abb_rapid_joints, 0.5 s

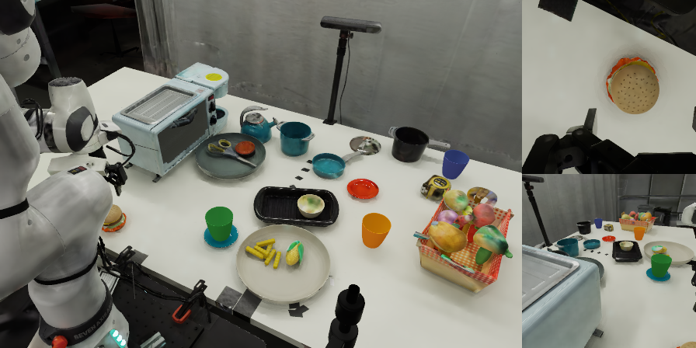R joints 90 9 -44 -153 17 160 4, 302 280 127, -1 0 -100, -46 89 1, 87. Camera -200 -504 891, 67 37 -64, 49 -87 0
MoveAbsJ [89.9,9.3,-44.0,-153.3,16.8,159.9,3.6], vmax, fine, tool0;
g_MoveTo 87.4;

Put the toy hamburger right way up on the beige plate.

MoveAbsJ [78.8,18.9,-29.1,-150.7,33.7,165.6,-8.6], vmax, fine, tool0;
g_MoveTo 87.0;
